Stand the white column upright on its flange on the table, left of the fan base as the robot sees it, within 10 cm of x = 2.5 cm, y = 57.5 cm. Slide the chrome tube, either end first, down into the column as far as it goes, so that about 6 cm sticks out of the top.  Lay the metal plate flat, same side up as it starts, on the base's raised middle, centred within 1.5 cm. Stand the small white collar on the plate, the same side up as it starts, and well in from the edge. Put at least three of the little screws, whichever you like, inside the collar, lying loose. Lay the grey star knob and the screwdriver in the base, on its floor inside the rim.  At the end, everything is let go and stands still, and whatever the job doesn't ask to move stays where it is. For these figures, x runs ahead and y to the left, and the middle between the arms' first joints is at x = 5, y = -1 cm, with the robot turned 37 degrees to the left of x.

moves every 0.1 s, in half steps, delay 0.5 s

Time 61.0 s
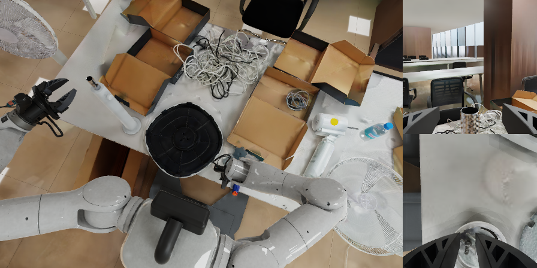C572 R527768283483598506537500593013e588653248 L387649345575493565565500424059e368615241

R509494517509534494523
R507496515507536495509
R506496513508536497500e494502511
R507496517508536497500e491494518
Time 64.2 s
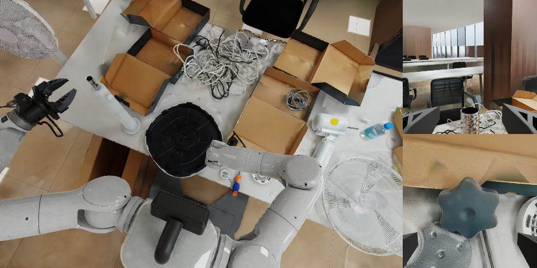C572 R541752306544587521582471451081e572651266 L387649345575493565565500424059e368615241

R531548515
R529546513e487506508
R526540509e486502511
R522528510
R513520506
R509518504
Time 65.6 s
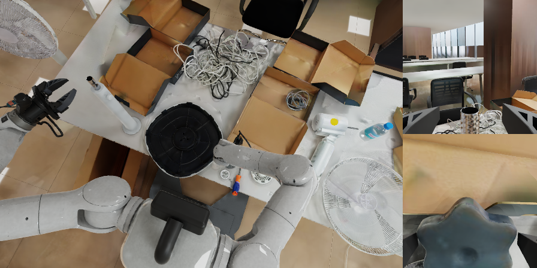C572 R550767311544587521582471451081e570656268 L387649345575493565565500424059e368615241

R500504500498498498460
R500502500498498498460
R500500498500500500460
R501500496500500500460
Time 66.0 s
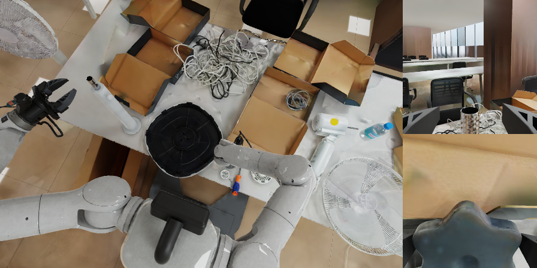C572 R551769312544587521582471451081e570657268 L387649345575493565565500424059e368615241

R501502496500500500460
R500500498500500500460
hold
hold
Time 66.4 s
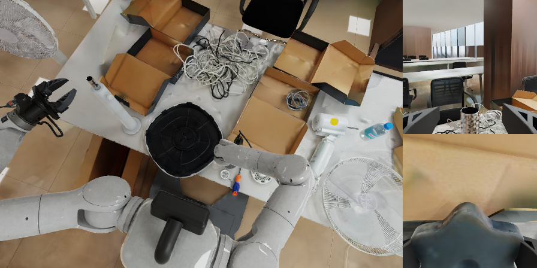C572 R551770312544587521582470451064e569658268 L387649345575493565565500424059e368615241

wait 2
R499498496
R496494491
R497450494
R498406502
R473420507
R447456502
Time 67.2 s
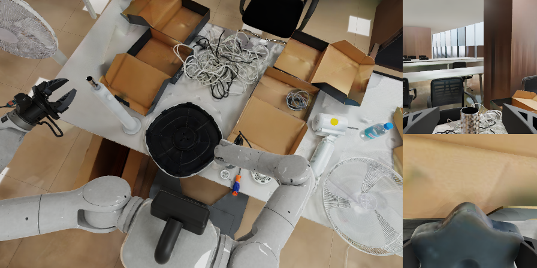C572 R551770311544587521582470451064e570656267 L387649345575493565565500424059e368615241

R428480497498492500490
R425488502500486500490e453484533
R423492500500484502490e449482534
R449494499500488500490
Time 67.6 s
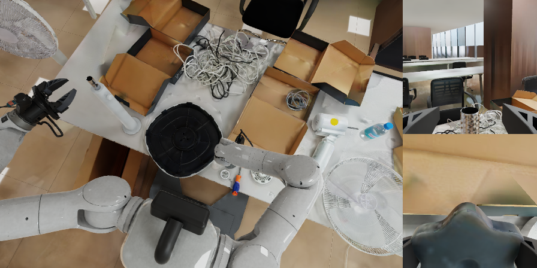C572 R549757310545587521582470451064e571651267 L387649345575493565565500424059e368615241

R449496499500488500490
R435498498500486500490
R422500498500484502490
R447500500500488502490e459492518
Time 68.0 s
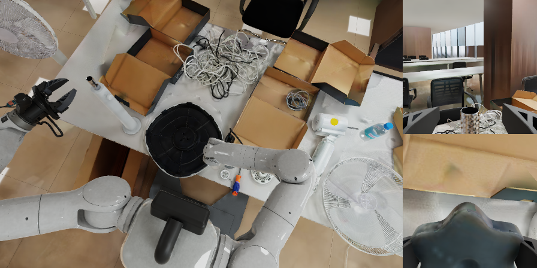C572 R535754309543587523585470457064e565648272 L387649345575493565565500424059e368615241

R449498501502488500490e455488519
R437496501502484498490
R424498498500482500490
R447500500500490502490
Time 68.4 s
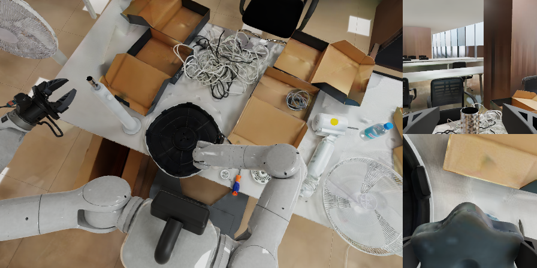C572 R523754308540588527589470465064e557648276 L387649345575493565565500424059e368615241

R447500500500490500490
R435498500500486500490
R420498497500482502490e441500511
R449498499502488500490e457496508
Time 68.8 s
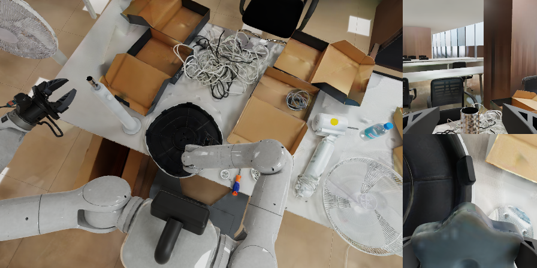C572 R511754308537587531592470474064e548648279 L387649345575493565565500424059e368615241

R449498501502488500490
R437500501500486500490
R422500498500482500490
R447498500500488500490
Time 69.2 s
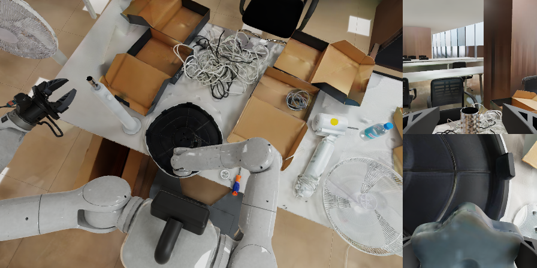C572 R499754307534588534594470483064e539649281 L387649345575493565565500424059e368615241

R447498500500488500490
R435498500502486500490
R420498497500482502490e455524496
R447498498500488502490e475522497
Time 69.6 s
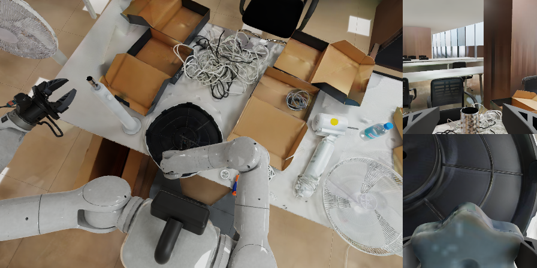C572 R487754307531587537595470492064e530650282 L387649345575493565565500424059e368615241

R463520499
R467536500500496500490
R467536498
R476528500500496500490
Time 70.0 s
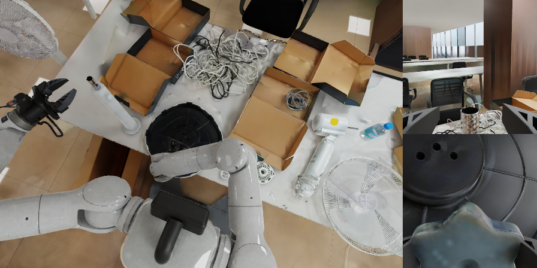C572 R475754307527587541595470502064e522653282 L387649345575493565565500424059e368615241

R480522500e490534492
R484516501e497534494
R491516498
R496514503
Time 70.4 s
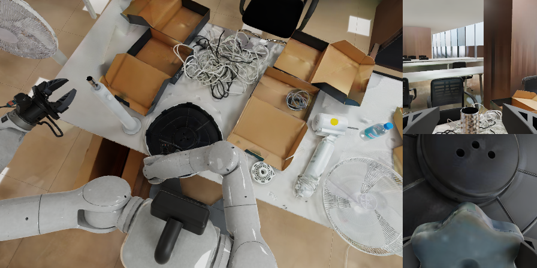C572 R468759306525588541595470505064e517658281 L387649345575493565565500424059e368615241

R496512503
R494510501
R496510501e505524495
R496512501e507528495
